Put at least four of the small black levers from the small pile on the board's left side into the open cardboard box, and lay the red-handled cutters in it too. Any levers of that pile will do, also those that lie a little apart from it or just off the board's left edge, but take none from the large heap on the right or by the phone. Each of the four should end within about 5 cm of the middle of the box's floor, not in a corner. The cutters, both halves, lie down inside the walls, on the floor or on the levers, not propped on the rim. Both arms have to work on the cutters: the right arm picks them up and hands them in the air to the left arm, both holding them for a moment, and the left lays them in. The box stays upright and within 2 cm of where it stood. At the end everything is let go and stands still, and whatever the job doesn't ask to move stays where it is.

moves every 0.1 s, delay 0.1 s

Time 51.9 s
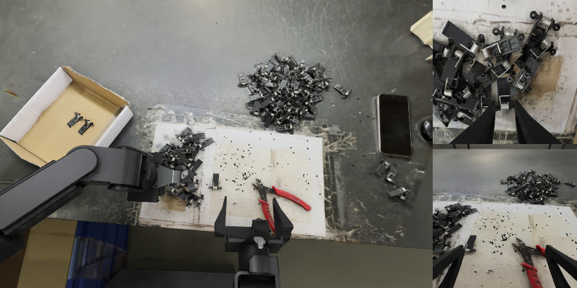C572 R517629262502537593600501497099e525625141 L467647272519598501496501400023e397574235

L501503499
hold
hold
hold
L499501501500500500477
L500500501500500500477
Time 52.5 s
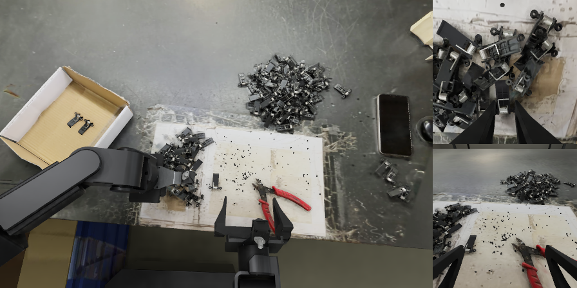C572 R517629262502537593600501497099e525625141 L467648272519598500496501400014e397574234

L499500501500500501487
L500500501500500500487
L500500500500500500487
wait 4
L494493500
L489486500
L487474501500495499490
L482465504501490499490
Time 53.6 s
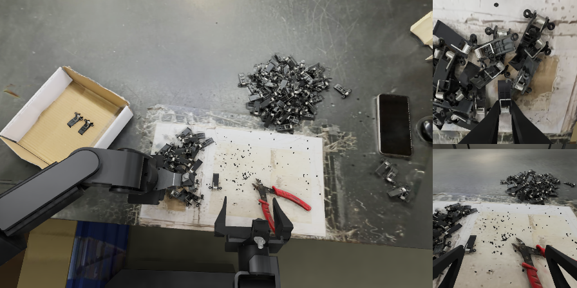C572 R517629262502537593600501497099e525625141 L466646271516599499497499400014e395574234

L472463512502488498490
L466464518502487497490
L460471522501486498490
L461477521501488499490
L465480519501489499490
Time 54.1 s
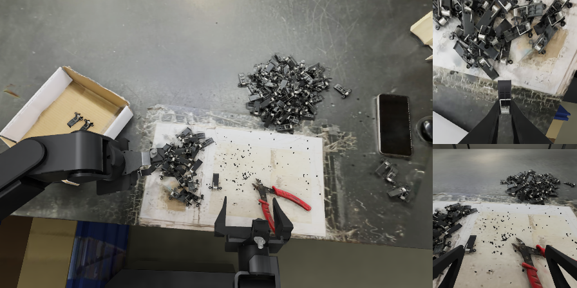C572 R517629262502537593600501497099e525625141 L452634277516599502518499402014e382571233

L478484513502493499490
L475486514502492499490e482483499
L470487515501491499490e480482498
L457486519502489501490
L469492513501491500490
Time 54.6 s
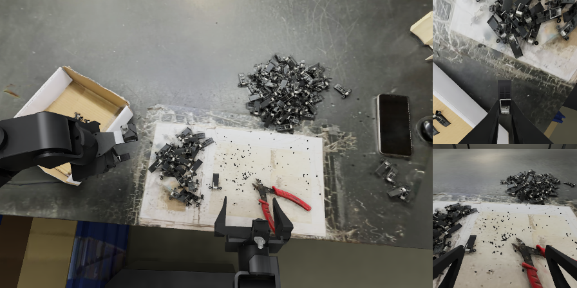C572 R517629262502537593600501497099e525625141 L441629284517598506533500405014e375566232

L471494512500492500490
L468494515500490499490
L458493519501487499490
L464493515501490500490e483487496
L465493515501490500490e486486497
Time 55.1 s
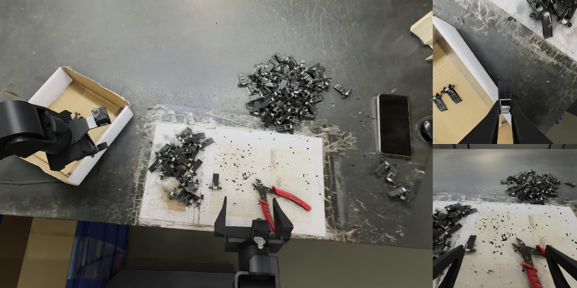C572 R517629262502537593600501497099e525625141 L428629289516598507546500411014e369564230

L465493517501490500490
L457496517500487500490
L463497512500490501490
L466495513501490500490
L466495516501489499490
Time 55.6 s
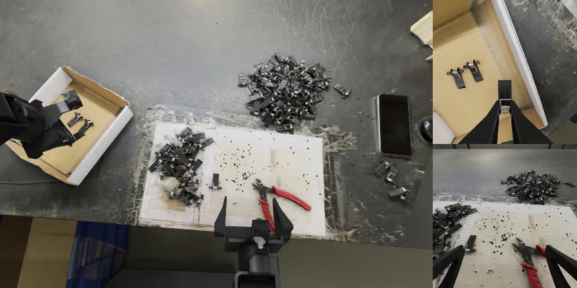C572 R517629262502537593600501497099e525625141 L415629295513599510558500419014e365561229

L457495518501486499490
L465494513501489499490
L471505510501489499490
L477516511501487499490
L478519508500488500490
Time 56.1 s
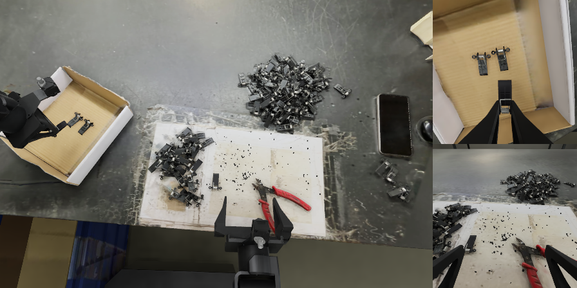C572 R517629262502537593600501497099e525625141 L403631301512598513570501429014e364560229

L487523503499492500490
L498521501499494499490
L501517501500495499490
L500514501500496499490
L498509501500497500490
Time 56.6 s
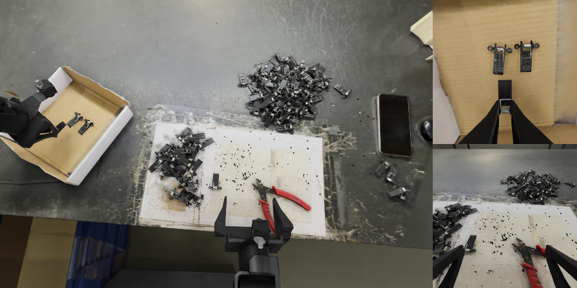C572 R517629262502537593600501497099e525625141 L398641303510598514579501439014e367564229

L499508501
L502507500
L502508499
L502509499
L501508500
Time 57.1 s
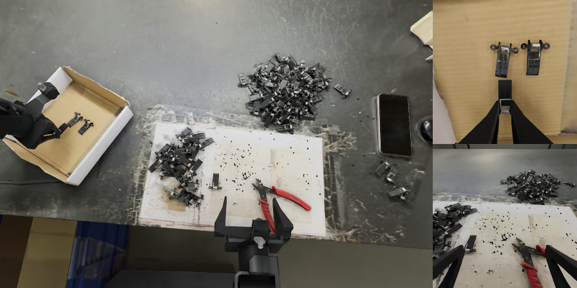C572 R517629262502537593600501497099e525625141 L397644304510598515580501441014e368565229

L501508500
L501504500
L501502499
hold
hold
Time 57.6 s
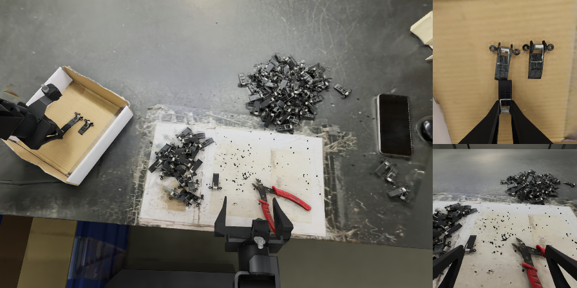C572 R517629262502537593600501497099e525625141 L397646304510598515581501441014e370566230

hold
hold
hold
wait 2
R505500499499497500460 L500500500500500500517
R509501499498494499460 L500500500500500500517
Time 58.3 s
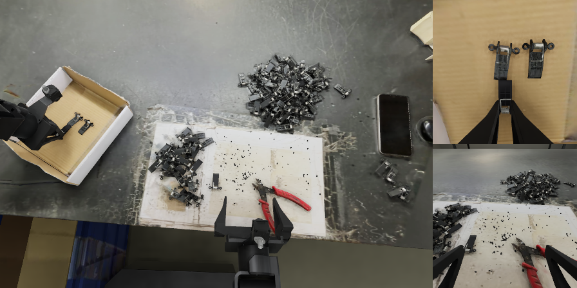C572 R516629262501537593600502498092e526624141 L397646304510598515581501441014e369566230

R521500499498492497460 L500491500500500500515
R527501498498490497472 L500482500
R532502497496488496488 L505470500501500498500
R535506497495486496500 L501462500502497497500
R537505498496486495500 L508458500503496496500
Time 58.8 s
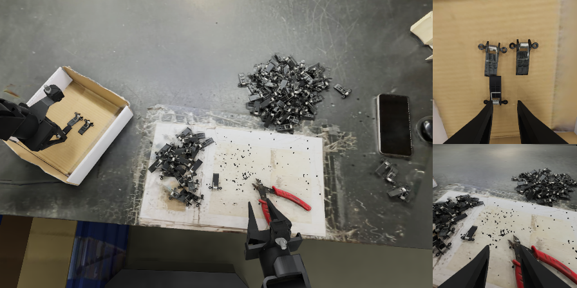C572 R522629260481541589598501520036e542619141 L400642302509599513581500441029e368565229

R537506498495487495500 L519459498503497495500
R530503500496491496500 L523468497503499496500
R528502502497492497500 L528480494503499496500
R524502500497490498500 L529489491502498497500
R530504500496490496500 L534493488502498496500
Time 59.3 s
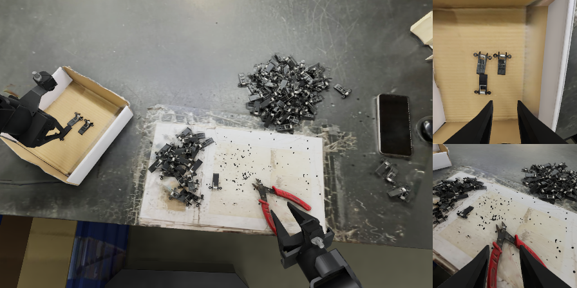C572 R535631257462549579590498544036e563608143 L410628300513598518585498448029e363564227

R521503501498495498500 L524499490500500497500
R519504501497495498500 L528498490500501497500
R516505497496490499500 L534496491501498497500
R527503499496489497500 L546497486501500496500
R524502503498495497500 L535498489501502497500
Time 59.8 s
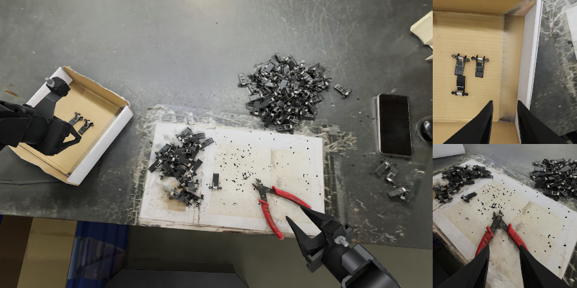C572 R544631255450553569580498560036e573599147 L422629295515597519588495453029e365568226

R518504501497495498500 L531497490501501497500
R514506497496491499500 L529497491501498498500
R524504499496491497500 L541498487501499497500
R523500503498496497500 L535498489501502497500
R516504502498497498500 L533498489501502497500
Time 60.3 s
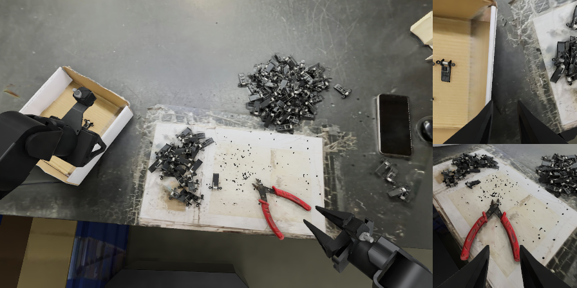C572 R551631255444557560572498569036e580591153 L437629290518596520589493454029e371572228

R509508498497494499500 L529500490501498497500e513503505
R513508500496493498500 L540501486501499496500e519506506
R514503503498497498500 L533499488
R509506505 L532499489500501498500
R502513502 L529502490501497499500
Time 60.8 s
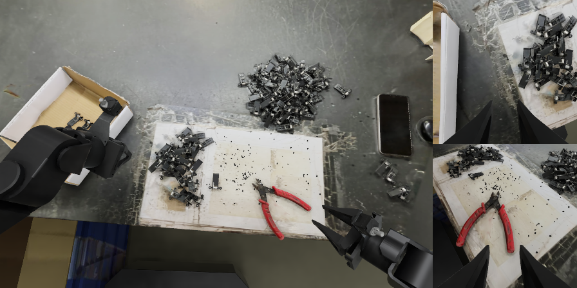C572 R554634254439559553565499576036e582588158 L448628286521595523591490459029e378575229

R499517504 L540504485501499497500
R497511504 L533502486500502497500
R496505503 L529501488500501498500
R499502501 L528501491501498498500
L540504486500499497500
